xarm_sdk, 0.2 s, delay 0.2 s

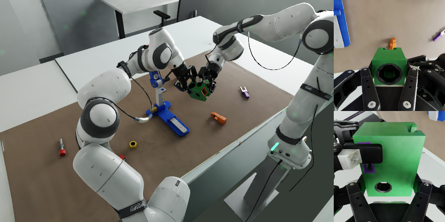R 362 -94 223, -43 87 -25, -33 -41 -85, 71. L 413 -75 213, -33 -40 -85, 18 -92 36, 55. Camera -175 522 868, 57 -42 -70, -59 -81 0
right.set_servo_cartesian([362.2, -93.9, 222.8, -106.6, 27.3, 18.4])
right.set_gripper_position(692)
left.set_servo_cartesian([413.5, -75.1, 213.1, 157.3, 22.2, 2.4])
left.set_gripper_position(534)

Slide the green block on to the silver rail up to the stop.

right.set_servo_cartesian([362.2, -93.9, 222.8, -106.5, 27.2, 18.4])
right.set_gripper_position(359)
left.set_gripper_position(147)
